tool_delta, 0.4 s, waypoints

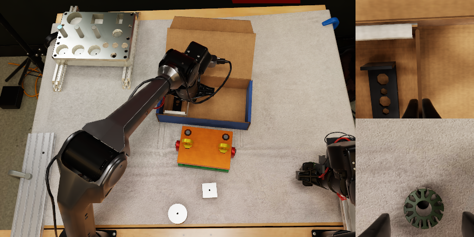R 297 774 164, 0 93 37, 100 1 -2, 58. L -21 800 387, 2 98 17, 99 0 -13, 2. Camera 853, -6 93 37, 100 7 0

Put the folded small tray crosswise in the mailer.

R500500500500500500501 L501489511500499501498
